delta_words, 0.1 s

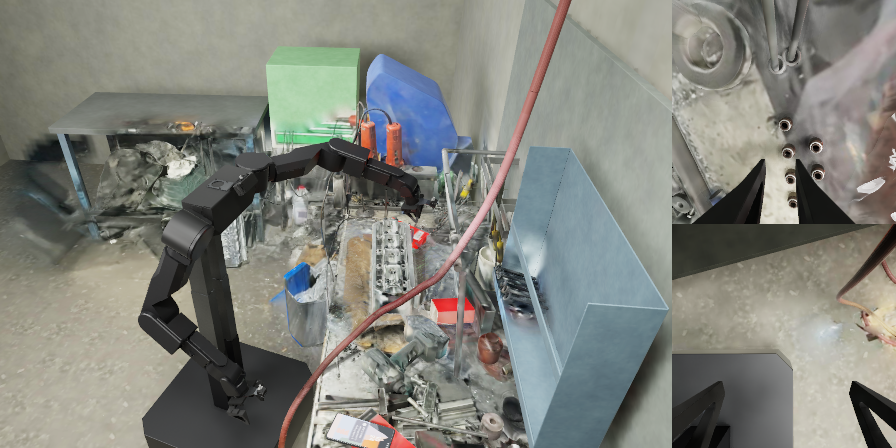R -287 1542 1098, 41 90 -16, -36 0 -93, 99. L 335 1169 1751, 28 96 5, -45 18 -88, 23. Base. Camera 1214, 0 56 83, 100 0 0

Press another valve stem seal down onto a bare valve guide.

R right 0 L down 5 near 1 tipaway 0 open 1 B500500500
